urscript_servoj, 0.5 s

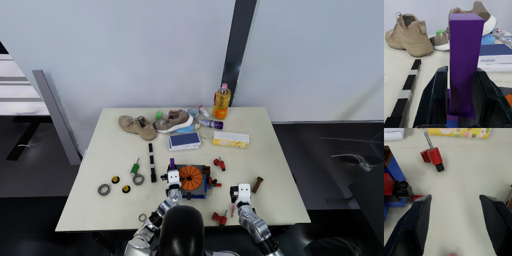R joints -2 -71 -10 -34 90 35 -31, 316 -224 129, 89 9 -45, 10 -100 0, 47. L joints -37 10 -28 -5 -23 24 54, 405 87 131, 97 23 0, 23 -97 -2, 20. Camera -84 -17 987, 66 2 -75, 7 -100 3
servoj([-0.0377, -1.2337, -0.1822, -0.5993, 1.5717, 0.6154, -0.5334]) # right
rq_move(114) # right
servoj([-0.6490, 0.1681, -0.4831, -0.0953, -0.3938, 0.4108, 0.9394]) # left
rq_move(196) # left

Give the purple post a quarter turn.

rq_move(110) # right
servoj([-0.6032, 0.2781, -0.4547, -0.1733, -0.4760, 0.3869, 0.7687]) # left
rq_move(255) # left
